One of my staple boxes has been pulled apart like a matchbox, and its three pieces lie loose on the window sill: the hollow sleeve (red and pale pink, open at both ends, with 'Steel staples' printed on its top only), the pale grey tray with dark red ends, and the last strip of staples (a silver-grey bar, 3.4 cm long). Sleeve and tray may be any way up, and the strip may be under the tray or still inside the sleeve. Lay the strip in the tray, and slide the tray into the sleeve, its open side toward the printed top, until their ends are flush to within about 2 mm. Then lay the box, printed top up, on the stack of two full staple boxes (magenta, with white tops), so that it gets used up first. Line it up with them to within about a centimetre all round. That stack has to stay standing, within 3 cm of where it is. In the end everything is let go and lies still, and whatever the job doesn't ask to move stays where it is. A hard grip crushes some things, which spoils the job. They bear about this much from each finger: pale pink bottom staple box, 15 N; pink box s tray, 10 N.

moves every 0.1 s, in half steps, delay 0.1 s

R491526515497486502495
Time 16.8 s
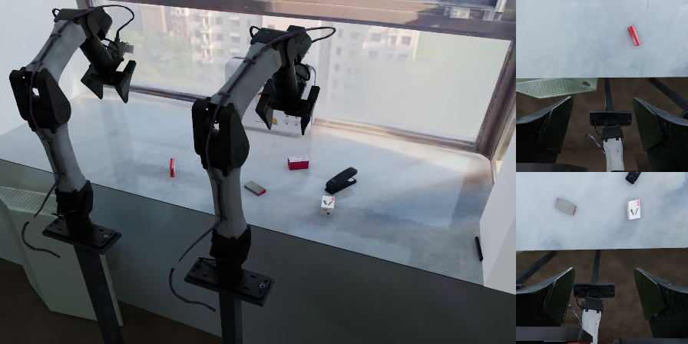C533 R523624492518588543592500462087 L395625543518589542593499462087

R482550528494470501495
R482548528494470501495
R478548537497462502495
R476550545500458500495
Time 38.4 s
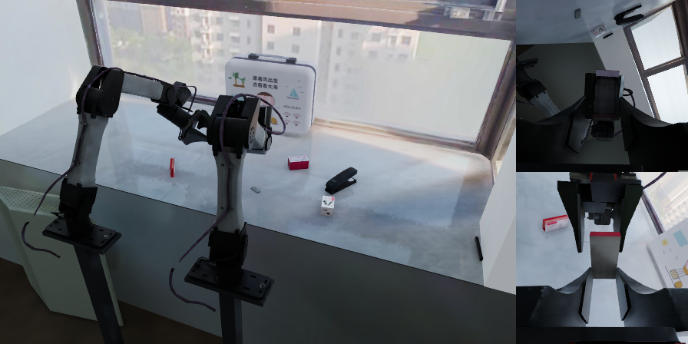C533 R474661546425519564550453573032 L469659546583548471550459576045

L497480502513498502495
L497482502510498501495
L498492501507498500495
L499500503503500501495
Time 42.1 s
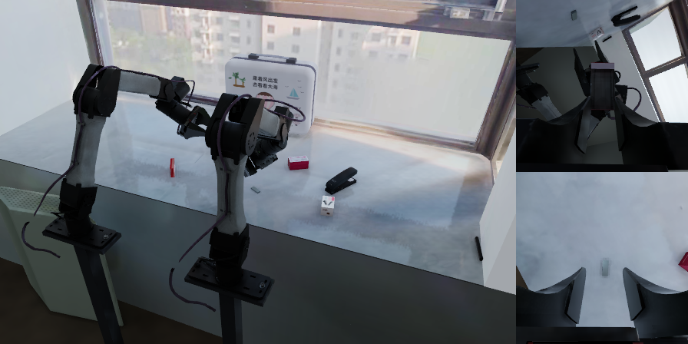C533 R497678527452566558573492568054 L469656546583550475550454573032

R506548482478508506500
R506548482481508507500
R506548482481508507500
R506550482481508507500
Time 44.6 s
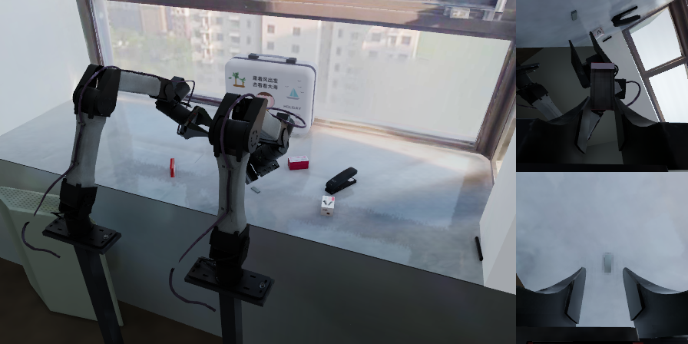C533 R498685525454570555575497566054 L469656546583550475550455574032

R498516492491504505500
R496508493493502504500
R496504493
R497504495
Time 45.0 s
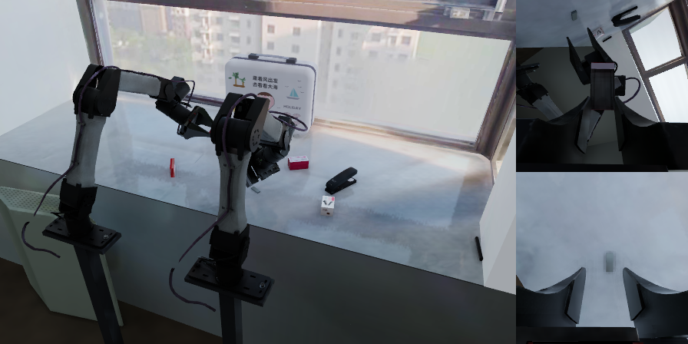C533 R499687525454571553576500565054 L469656546583550475550455574032

R496504493
R498508497
R500514500
R502518503
R504518507
R505512511
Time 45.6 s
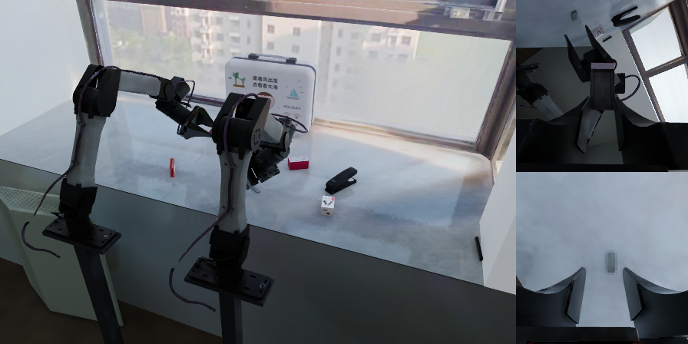C533 R499689524453572551576503565054 L469656546583550475550455574032

R508510516
R509508518
R510508520
R510506520506502499500
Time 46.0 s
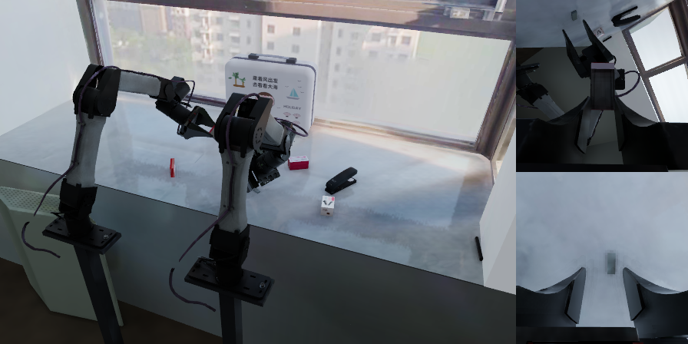C533 R499693524453573550576504565054 L469656546583550475550455574032

R508504521506502499500
R506506517
R505514511
R502516508
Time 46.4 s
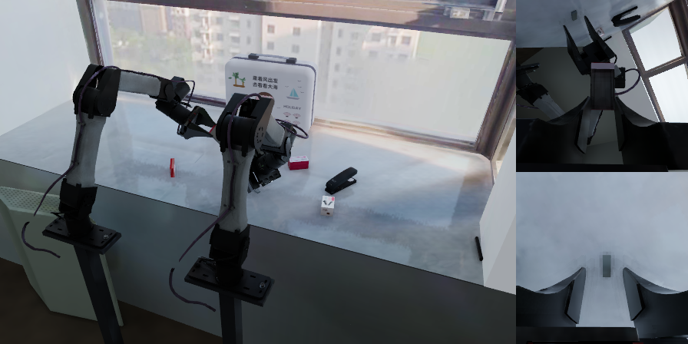C533 R500694526454572552576502565054 L469656546583550475550455574032

R502516503
R501516502
R500516500
R500518500
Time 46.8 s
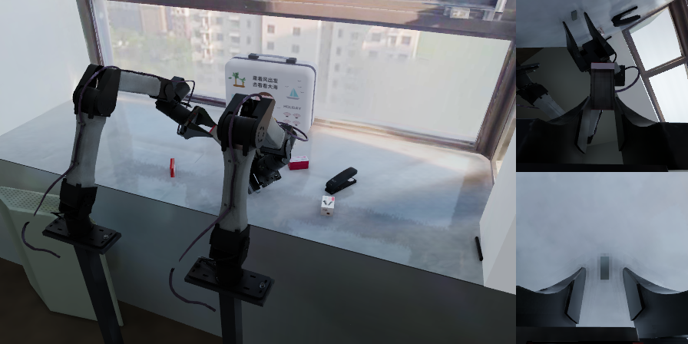C533 R500695527454572553576502565054 L469656546583550475550455574032

R499522498
R500500500500500500500
R500500500
hold
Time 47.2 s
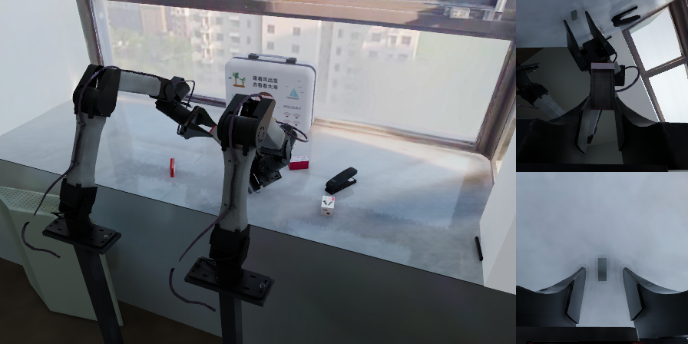C533 R500696528454571554576500564054 L469656546583550475550455574032

hold
R500500500500500500495
R500500500500500500495
R500500500500500500495
R499502498500500500495
R500502500500500500495
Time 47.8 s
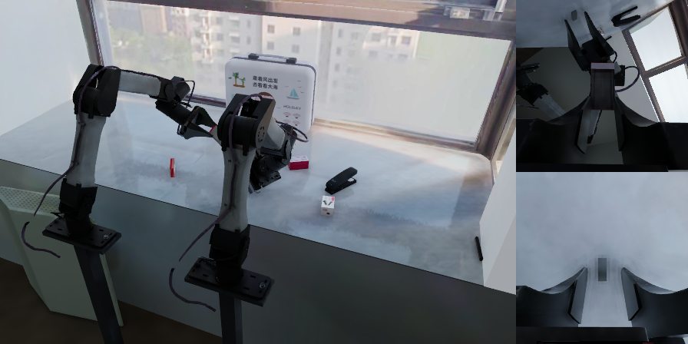C533 R500696528454571554576500564048 L469656546583550475550455574032

R500500500500500500495
R500502500500500500495
R500502500500500500495
R500500500500500500495
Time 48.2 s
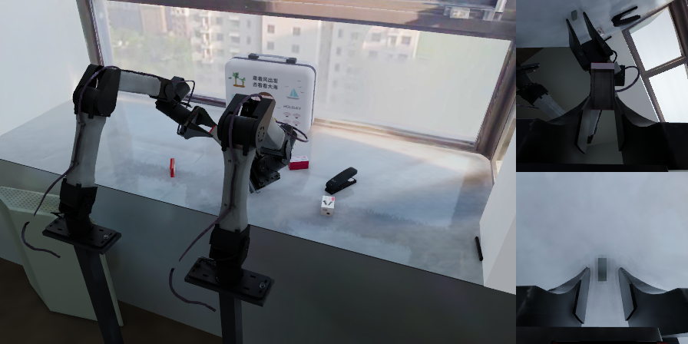C533 R500696528454571554576500564040 L469656546583550475550455574032

R499500498500500500495
R500500500500500500495
R499502498500500500495
R499502498500500500495
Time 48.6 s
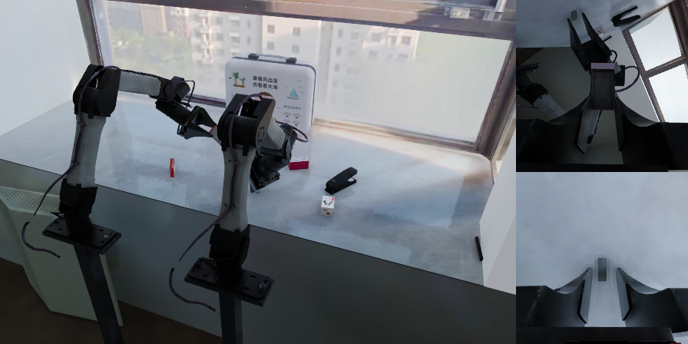C533 R500696528454571554576500564033 L469656546583550475550455574032

R499502498500500500495
R500502500500500500495
R499502498500500500495
R499500498500500500495
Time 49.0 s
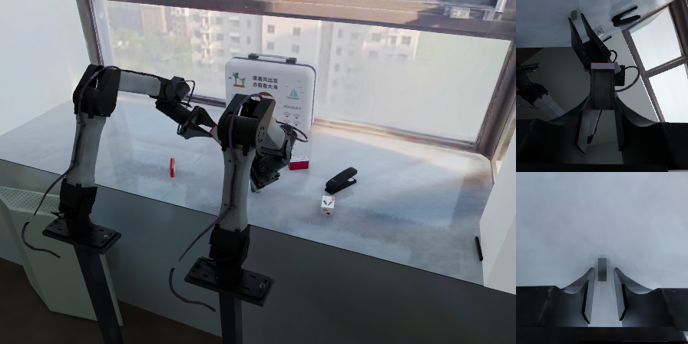C533 R500696528454571554576500564027 L469656546583550475550455574032

R500500500500500500495
R499502498500500500495
R499502498500500500495
R499502498500500500495
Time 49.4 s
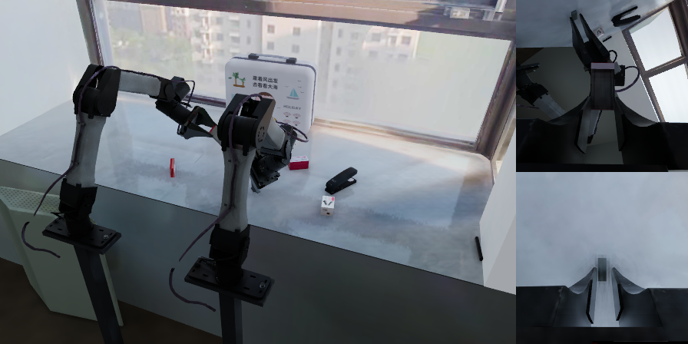C533 R500696528454571554576500564020 L469656546583550475550455574032

R499500498500500500495
R499502498500500500495
R499502498498500501495
R499502498498500501495
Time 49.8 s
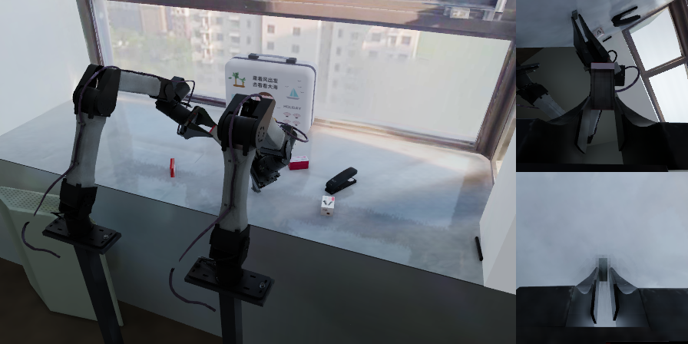C533 R500696528454571554576500564013 L469656546583550475550455574032

R499500498498500501495
hold
hold
R499500498498500501508
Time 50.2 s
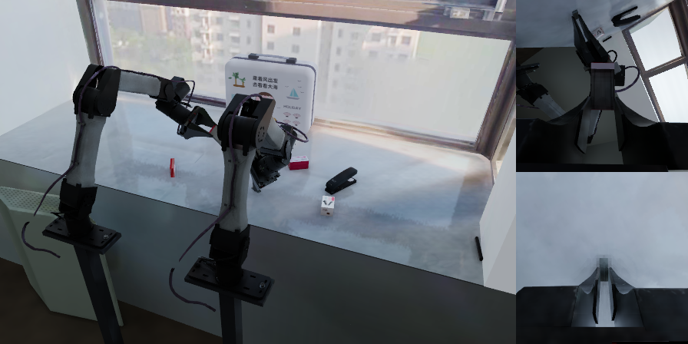C533 R500696528454571554576500564011 L469656546583550475550455574032

R506472494 L488494500507506496500
R510442489498504501500 L475490501513510494500
R513426490 L472486501515514493500
R534422479503512498500 L479494496521518492500
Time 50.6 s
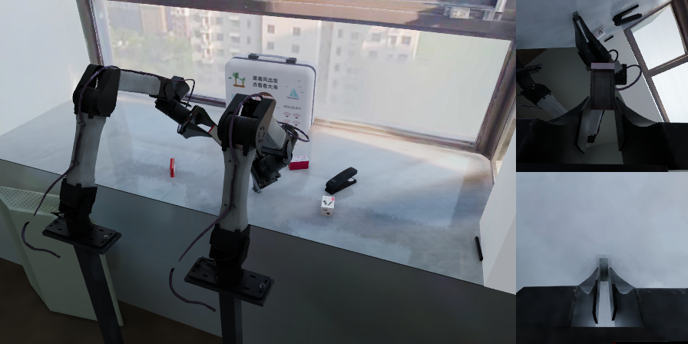C533 R501694526454572553578503563011 L467655547582551475552451570032

R554428469507518496500 L490504487523524491500
R559444459505520497500 L499510479522526489500
R555458455502520499500 L504514476528530488500
R543470451500516500500 L507514473533536485500
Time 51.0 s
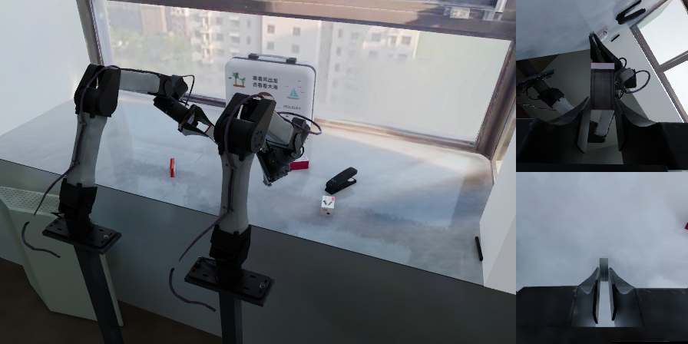C533 R512686522462570560584500554011 L465657547581552473557442558032

R531476455498512501500 L512512469538540482500
R525476461500510500500 L513512468540542481500
R514476473 L512514467540542481500
R508478479503502498500 L511514468540542481500
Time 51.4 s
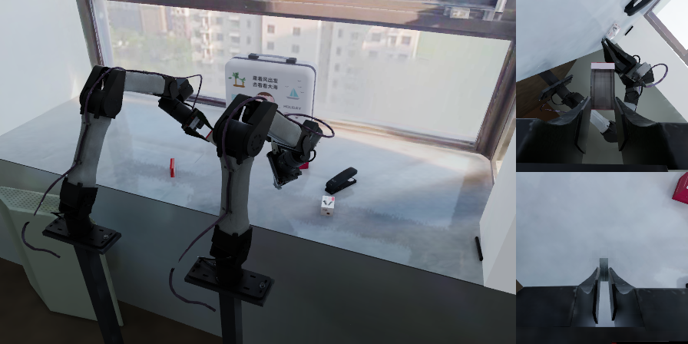C533 R518685517467571562589501546011 L467660544579552469561430538032

R501480486 L511516468539542479500
R495480489 L509516469539542479500
R493480493503496498500 L509518469538542477500
R491480494503496498500 L509516469538542477500
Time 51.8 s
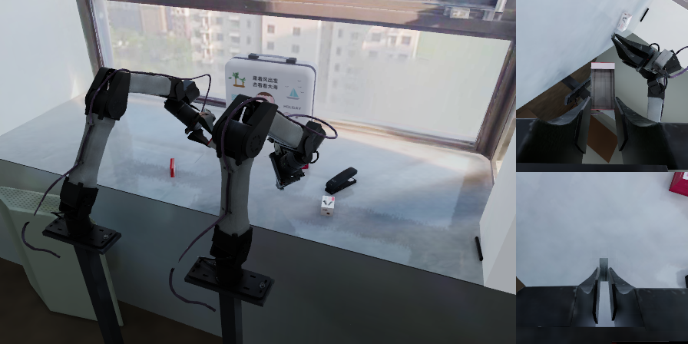C533 R519684515468571562590502544011 L469663541577553463559419508032

R494480494503496498500 L509516469538542477500
R494480494505496497500 L512516469537542475500
R494480494505496497500 L512516469537542475500
R495480496505496497500 L510518470535542476500
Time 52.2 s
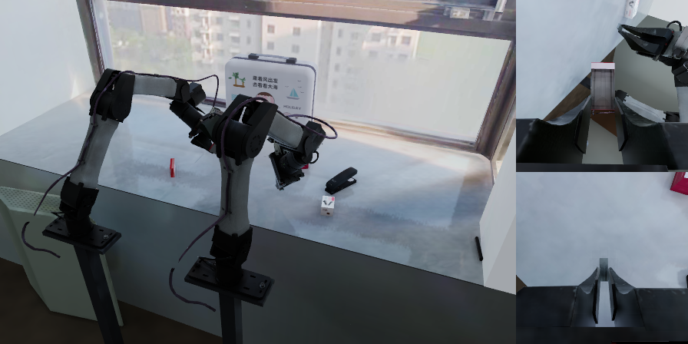C533 R519684515468571562590502544011 L470666538574553459551416484032

R495480496505496497500 L510518470534542475500
R495480496505496497500 L510518470534542475500
R495480496505496497500 L510518470533542473500
R495480496505496497500 L510516470533542473500
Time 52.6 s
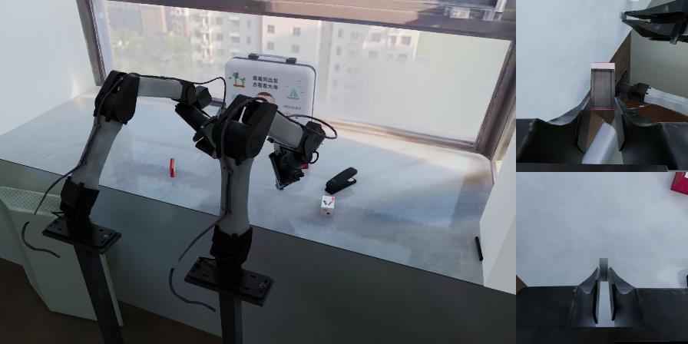C533 R519684515468571562590502544011 L472669535571553455537416460032

R495480496505496497500 L510516470534542472500
R495482496503496498500 L510516470532542471500
R495490499 L510518470532542471500
R495498499 L511520472532542471500
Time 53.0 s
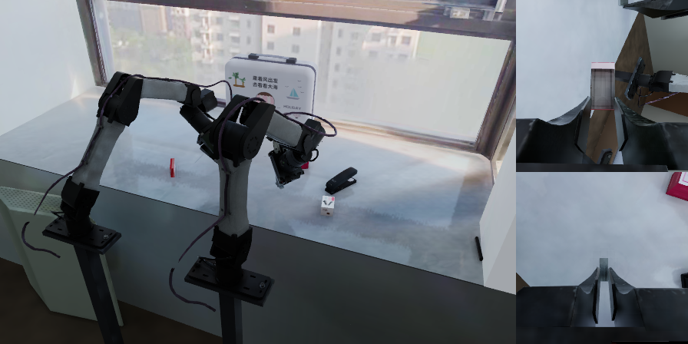C533 R519682515468571563589500545011 L474672532568554451517422439032

R496498500 L510518470531542470500
R497498502 L511518472531542470500
R497498502 L512518469530542468500
R497498502 L512518469528540469500
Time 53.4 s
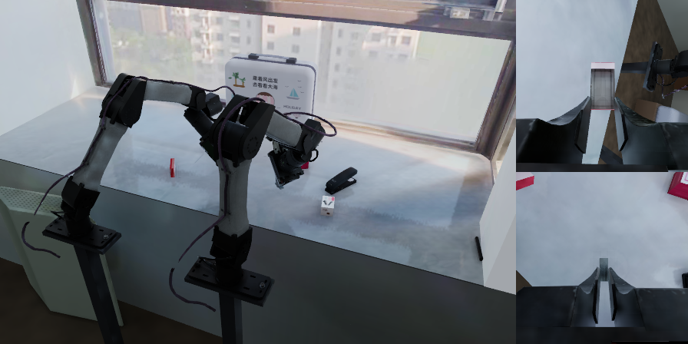C533 R519682514468571563589500546011 L476675529565554447494433426032

R497498502 L512518469528540469500
R497498502 L509522469526542470500
R497498502 L507524465525542468500
R497498502 L506528464523542469500
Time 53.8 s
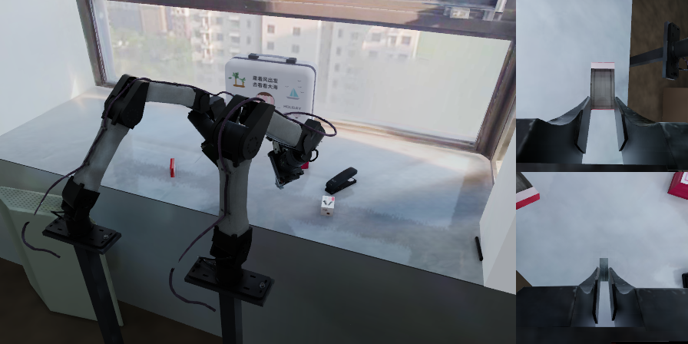C533 R519682514468571562589500546011 L478678527563554444470450419032

R497498502 L506526464523542469500
L505528462522542470500
L502530461519542470500
L501532460519540470500
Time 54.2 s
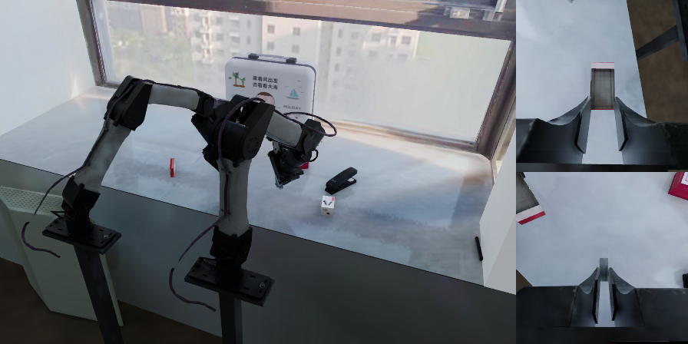C533 R518682514467571563589500546012 L481681524559554440445472421032

L500532458519540470500
L501530460519542470500
L504534465516536472500
L502540468513530478500
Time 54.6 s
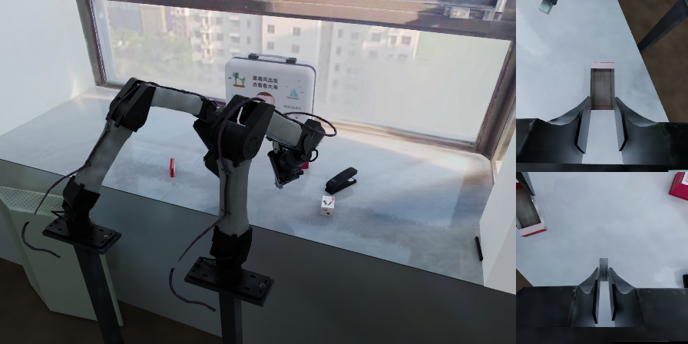C533 R518682514467571563589501546012 L482684521555554436430489429032

L497540472507522484500
L497530476503516489500
L499528482500510493500
L501526486497506495500
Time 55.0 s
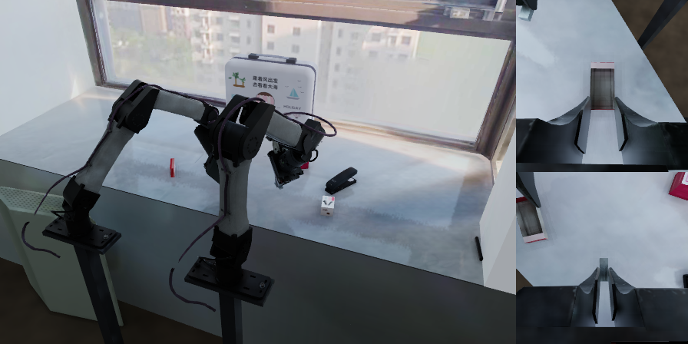C533 R518682514467571563589501546012 L482689519553554434422498437032

L500530484496504498500
L498532485495504499500
L497530483
L498528485
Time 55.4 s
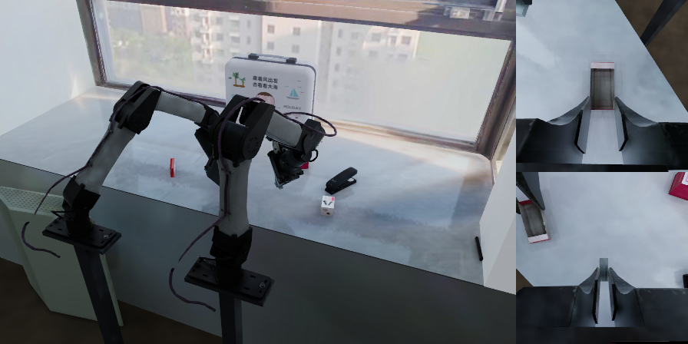C533 R518682514467571563589501546012 L482691519552553434422499437032

L497522483
L498516485
L497512483
L497510483
